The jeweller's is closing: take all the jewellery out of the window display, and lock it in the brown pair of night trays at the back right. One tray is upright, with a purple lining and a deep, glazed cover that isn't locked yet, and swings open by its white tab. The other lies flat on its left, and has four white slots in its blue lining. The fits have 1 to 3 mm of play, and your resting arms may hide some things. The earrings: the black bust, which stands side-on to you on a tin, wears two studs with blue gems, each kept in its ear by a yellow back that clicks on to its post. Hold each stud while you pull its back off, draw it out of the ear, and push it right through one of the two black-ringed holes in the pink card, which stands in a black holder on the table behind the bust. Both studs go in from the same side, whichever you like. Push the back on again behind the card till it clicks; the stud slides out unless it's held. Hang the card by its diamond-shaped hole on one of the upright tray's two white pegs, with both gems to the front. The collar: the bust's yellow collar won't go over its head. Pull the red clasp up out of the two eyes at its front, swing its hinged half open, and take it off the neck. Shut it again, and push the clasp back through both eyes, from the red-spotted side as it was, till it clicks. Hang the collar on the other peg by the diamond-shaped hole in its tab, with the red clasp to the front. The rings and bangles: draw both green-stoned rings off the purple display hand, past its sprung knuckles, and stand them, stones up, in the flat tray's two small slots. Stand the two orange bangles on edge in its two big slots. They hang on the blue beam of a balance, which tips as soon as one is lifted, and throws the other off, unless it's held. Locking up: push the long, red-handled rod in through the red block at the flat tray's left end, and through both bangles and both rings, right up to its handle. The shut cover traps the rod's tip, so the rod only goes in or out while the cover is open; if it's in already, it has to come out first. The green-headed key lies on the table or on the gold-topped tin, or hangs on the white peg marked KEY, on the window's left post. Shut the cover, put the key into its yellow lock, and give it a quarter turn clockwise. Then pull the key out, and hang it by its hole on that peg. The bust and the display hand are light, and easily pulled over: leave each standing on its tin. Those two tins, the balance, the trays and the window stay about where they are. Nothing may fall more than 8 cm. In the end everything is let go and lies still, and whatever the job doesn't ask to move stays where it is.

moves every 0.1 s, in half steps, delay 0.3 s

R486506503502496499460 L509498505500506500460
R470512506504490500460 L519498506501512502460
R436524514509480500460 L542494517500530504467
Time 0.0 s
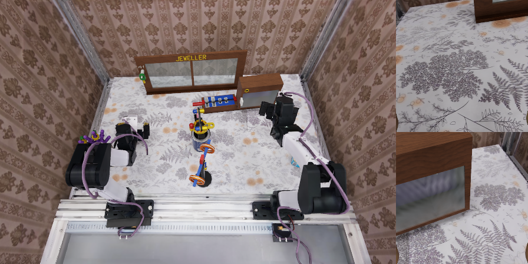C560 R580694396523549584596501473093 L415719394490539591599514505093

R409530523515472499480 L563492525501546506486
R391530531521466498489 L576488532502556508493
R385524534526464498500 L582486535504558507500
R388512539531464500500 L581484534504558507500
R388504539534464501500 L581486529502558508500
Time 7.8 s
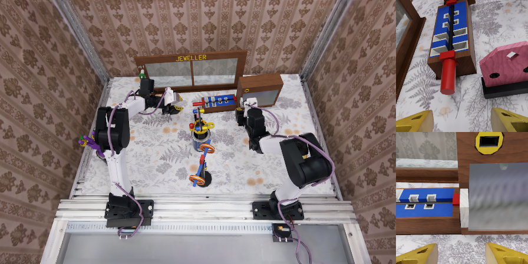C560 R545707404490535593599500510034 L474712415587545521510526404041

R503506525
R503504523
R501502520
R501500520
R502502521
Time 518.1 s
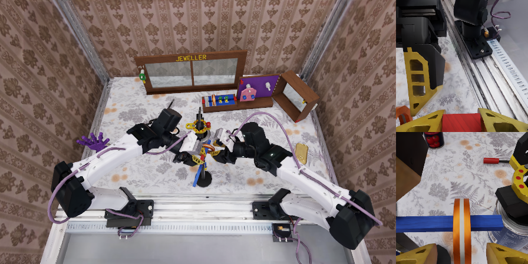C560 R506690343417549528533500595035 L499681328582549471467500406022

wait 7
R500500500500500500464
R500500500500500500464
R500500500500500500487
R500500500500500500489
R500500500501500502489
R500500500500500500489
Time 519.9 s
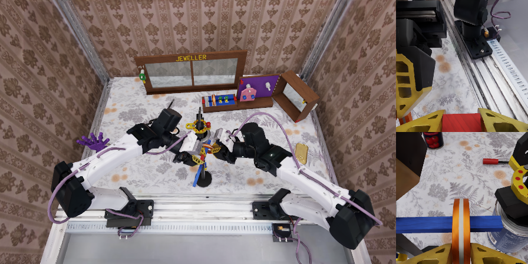C560 R505690343417548529533500595012 L499681328582549471467500406022

R504492507 L499500503500498500521
R508484516 L498500501500500500519
R511474523
R514466538 L498506501
R513462540504494505490 L498506501
R513466540504492505490 L498508501
R513468536504490505490 L498508501
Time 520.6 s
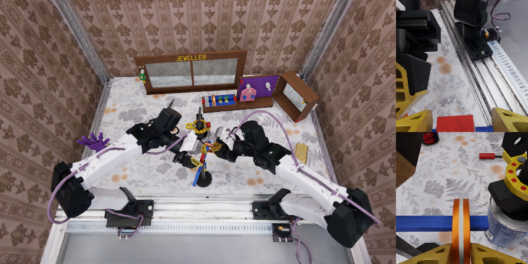C560 R507691346419550530535501594012 L499681328583549471467500406042

R525438537501494502490 L498508501
R541406538498500501490 L498508501
R546392549495508498490 L498508501
R546404549488512495490 L498508501
R526452549479516493490 L485500505
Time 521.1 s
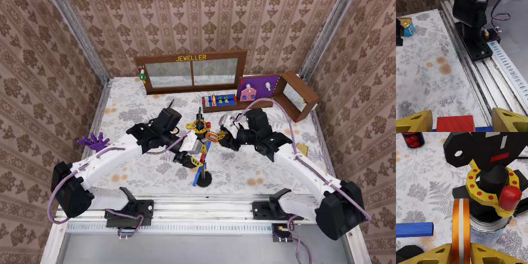C560 R512686357420551533539502592012 L499680328583549471467500406042

R512486547475520490490 L474494511
R501512557474528488490 L456484515499498503500
R499516574476538487490 L444476512
R490518589479542488490 L435486512496494506500
R486520598481548489490 L433500513493490508500
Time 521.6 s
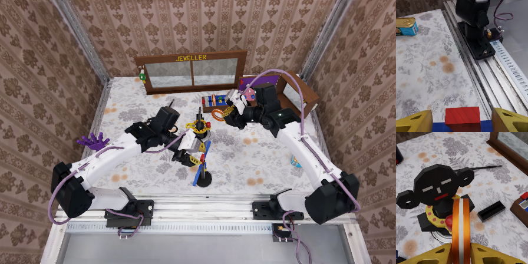C560 R517672371426555540550504587012 L498680330583548473468502405042

R489524604483550488490 L429532528491476509500
R489524604486552489490 L428556544488462508500
R489528605488554490490 L433574549487456509500
R488532602490554489490 L443574552488456508500
R488544602492556488490 L450566562493454508500
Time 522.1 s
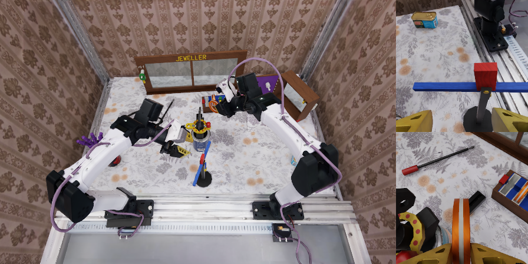C560 R512681390445569547572511569012 L485678340586549487483503402042

R488552602494558487490 L449564569495452509500
R490564598496558487490 L445568574495448509500
R491570596498560487490 L442568577497446508500
R494574592500558487490 L439570579497444508500
R493574590503558487490 L438568582498444510500
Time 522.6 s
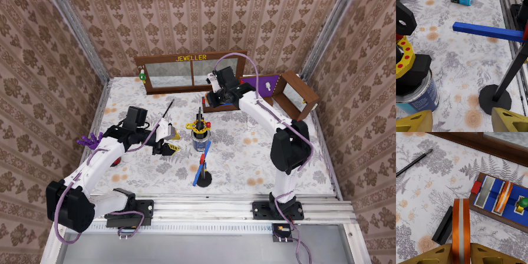C560 R506693409467576555590508543012 L474689350586550508511498401042

R500554573504550489490 L439566584498442510500
R506538553502540490490 L437568585498442510500
R516514528501528493490 L435574585497440508500
R519498515502518495490 L431578587495438509500
R518494505499512494490 L431574585495440509500
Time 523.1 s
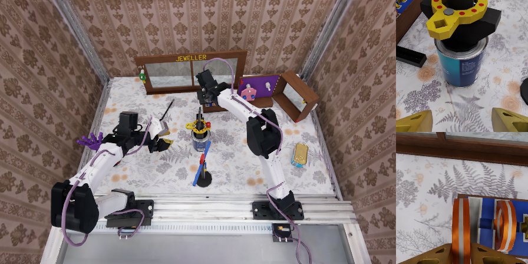C560 R501709424487578561598503517012 L464698362579553532539497408042

R515494504499508494490 L430566584497440508500
R513496503499506494490 L428566584499440507500
R513502503499504494490 L426568581499438507500
R510504502499504494490 L422572585499436507500
R510502502499504494490 L418570587500432509500
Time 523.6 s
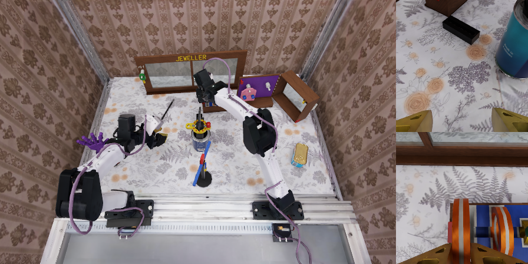C560 R502709426493578562600502509012 L454710376564556553566496425042

R510502502499504494490 L426556572502442508500
R510504502499504494490 L436542556504450507500
R510504502499504494490 L453522536505464506500
R510504502499504494490 L464516522504474505500
R510504502499504494490 L472514511502482504500
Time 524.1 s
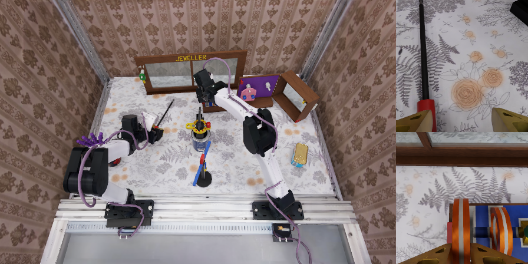C560 R502709426493578562600502509012 L444722389543560568586497448042

R510502502499504494490 L476518505500486504500
R507504501 L479522502498488505500
R505502502 L479524502498488505500
R504502500 L479524499495488504500
L479526499495488504500
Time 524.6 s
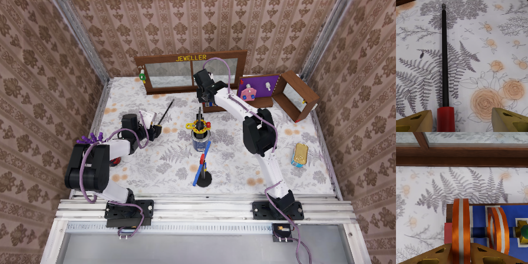C560 R503709426495578563600500508012 L441721393538557573589498455042

L479526499495488504500
L479526499495488504500
L479526499496488506500
L479526499496488506500
L479526499495488504500
L479526499495488504500
L479526499495488504500
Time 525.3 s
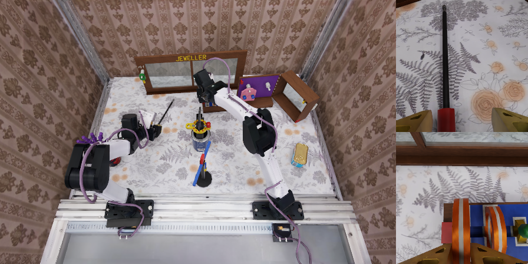C560 R503710426496578562600499507012 L441721393538557573589498455042

L479526499496488506500
L479526499496488506500
L479526499496488506500
L479526499495488504500
L481526498495488504500
L481526498495490504500
L481526498495490504500
L481526498496490506500
L479526499496488506500
L479526499496488506500
R500504500 L479526499496488506500
R500510500 L481526498496490506500
R496514497499498503490 L481526498495490504500
R496518495 L481526498495490504500
R496518495 L480526496496488506500
R496516495 L479526497496488506500
R495510498 L479526499496488506500
R495510498 L481526498495490504500
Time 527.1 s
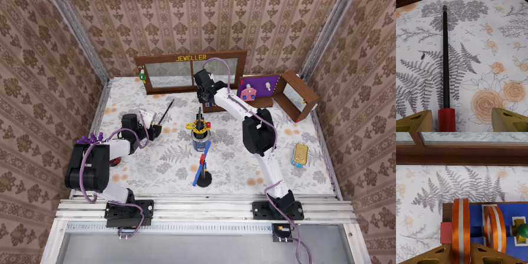C560 R503710426497578562600499507012 L441721393538557573590498456042

R495510498 L481526498495490504500
R495510498 L480526496496490506500
R494510496 L479526497496488506500
R495510498 L479526497496488506500
R495510498 L479526497496488506500
R495510498 L480526496496490506500
R495510498 L480526496495490504500
R495510498 L483524497495490504500
R495508498 L484518499495492504500
R495502498 L486518498497492504500
R495496498 L487518497497492504500
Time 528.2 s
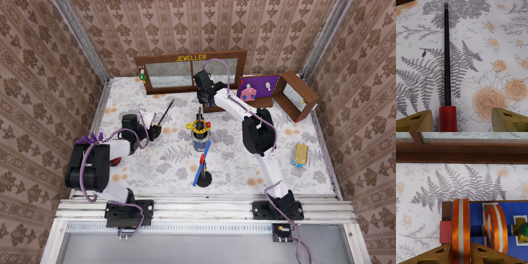C560 R503711426497579562600499507012 L440722393537557573590498456042

R495496498 L486518498497492504500
R496496497 L487518497495492504500
R497494499 L487518497497492504500
R497494499 L487518497495494504500
R497494499 L489518496496494502500
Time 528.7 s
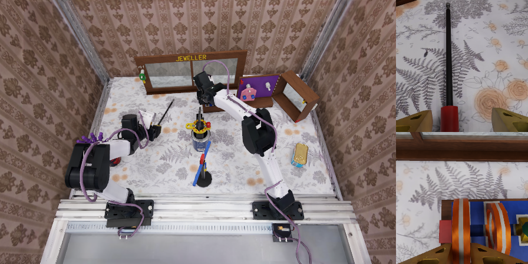C560 R503713426497579562600499507012 L440722393536557574590499457042

R497494499 L489518496495494503500
R497494499 L487520497495494504500
R497494499 L487520497495492504500
R497494499 L487520497495492504500
R497494499 L487518497495494503500
R497498499 L489518496496494502500
R499498498 L489518496496494502500
R500506500 L487518497495494504500
R499510498 L487518497495494504500
R499508498 L487518497495494504500
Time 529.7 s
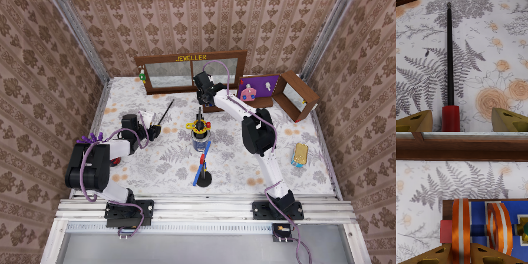C560 R503713426496579562600499507012 L440722393535557574590499457042

R501512497 L487518497495494503500
R500500500500500500490 L487518497495494503500
R500500500 L489518496496494502500
L492516497496494502500
L492514497496494502500
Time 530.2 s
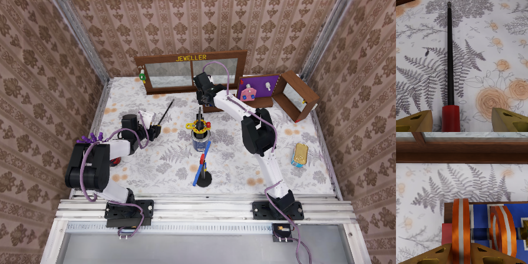C560 R502713426495577563600500507012 L440722393535558574590499457042

L492514497497494504500
L494514496
L494514496
L496512495
L496512495
L496512495
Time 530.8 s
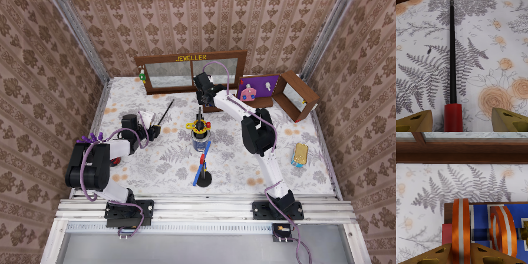C560 R502713427495577563600500507012 L439723393534558574591499459042

R504500498 L497512495
R505500497 L497512495
R509498496 L496512495
R511498495497500499490 L496512495
R511498495 L497512495
R511500495 L497512495
R511498495 L497512495
R511498495 L496512495
R511498495 L496512495
R511498495 L498510496
R511498495 L498510496
R508500494 L498510496
R505498493 L496510497
R505498493 L499508498
R505500493 L499508498
R505498493 L499508498
R505500493 L497508499
R505498493 L497508499
R505500493 L499508498
R505498493 L499506498
R505500493 L499506498
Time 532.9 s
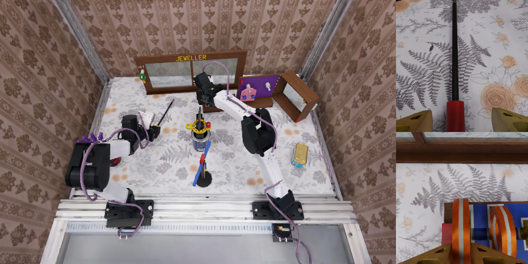C560 R503713426495577563600500507012 L438724393533559574591500460042

R505500493 L497504499
R505500493 L499504498
R505498493 L499504498
R505498493 L499504498
R505498493 L499504498
R505500493 L499504498
R505498493 L499504498
R505500493 L499504498
R505500493 L499504498
R505500493
R505498493
R505500493
R505500496
R505498496
R505498496
R505500496
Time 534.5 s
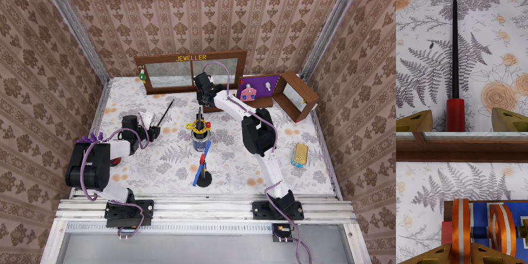C560 R503713426495578563600500507012 L438724393532559574592500460042

R505500496
R505498496
R505498496
R505498496
R505500496
R505498497
R505500497
R505498497
R505498497
R505498497
R505498497
R504498498
R504498498
R504502498
R504504498
R504510498
R504516498
R504518498
R504524498
R504530498
R504532498
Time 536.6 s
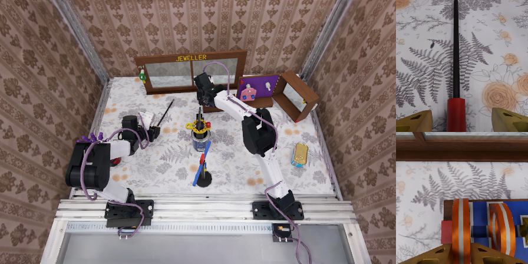C560 R503714426495578563600501508012 L438724393532559574592500460042

R502538499
R504544498
R504544498496502495490
R500500500500500500490
hold
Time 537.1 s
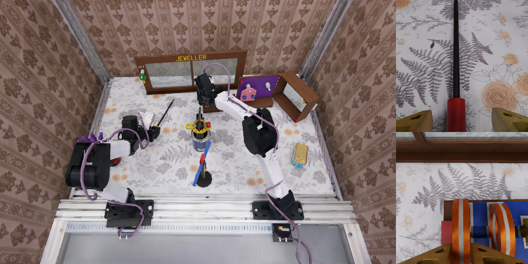C560 R503714426494577564600501508012 L438724393532559574592500460042

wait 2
R502502499496500497490
R504500500494500496490
R504500500496500495490
hold
R499502507
R497496513
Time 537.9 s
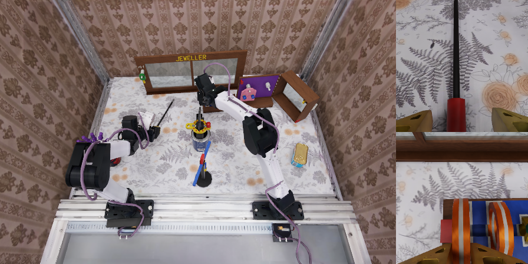C560 R503713425494578563600501508012 L438724393532559574592500460042

R496494515
R496494515
R496494515
R496494515
R497494517
R496494515
R496496515
R498500514
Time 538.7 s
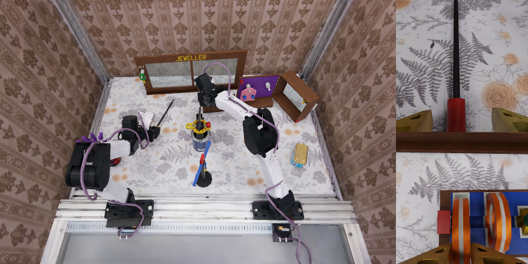C560 R504714424495580560600500508012 L438724393532559574592500460042

R498500514
R498500514
R498500514
R498500514
R498500514
R498500514
R499500512
R500500509
R500498509
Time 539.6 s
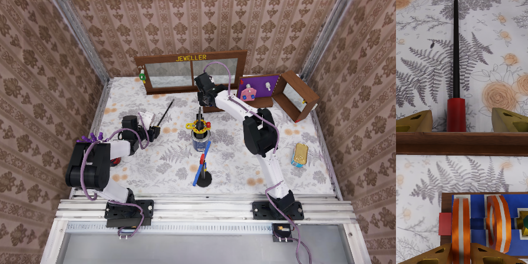C560 R504714424495579561600500508012 L438724393532559574592500460042

R500498509
R500498509
R500498509
R500498509
R500498509
R499496507
R498496505
R499496503
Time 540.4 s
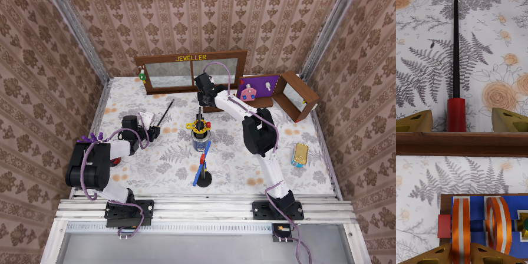C560 R504714425495579561600500508012 L438724393532559574592500460042

hold
R499502503
R499504503
R498508501
R500512500
R500514500
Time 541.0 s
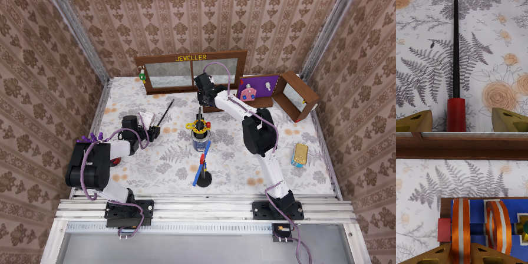C560 R504714425495578562600500508012 L438724393532559574592500460042

R501518497
R502522495
R502526495
R503530492
R505534491495500498490
